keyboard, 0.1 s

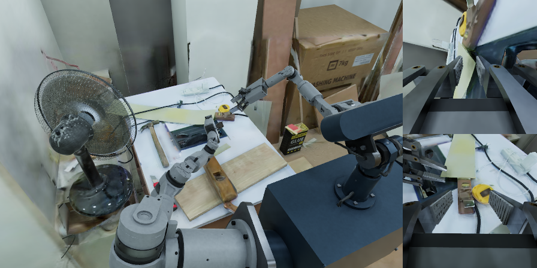R 157 858 1096, -69 71 16, 14 -8 99, 64. L 50 905 1024, 2 43 90, 35 84 -41, 25. Camera 939, 0 69 72, 100 0 0

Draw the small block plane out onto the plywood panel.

R> f7 s1 z3 L> r3 w1 i1
